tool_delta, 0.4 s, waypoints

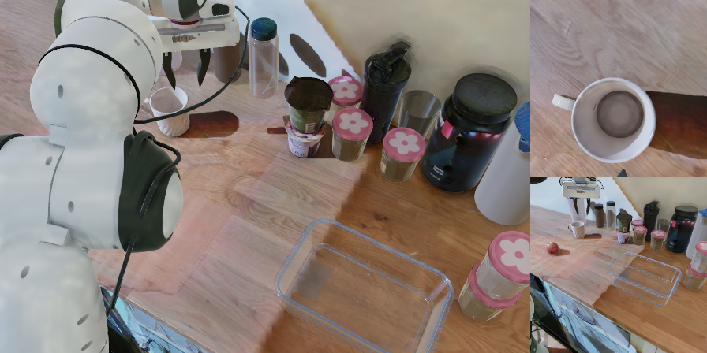R -158 711 766, -9 100 -2, 96 9 26, 43. Camera 882, 0 81 59, 100 0 0

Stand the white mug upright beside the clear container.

R537504574500500500501
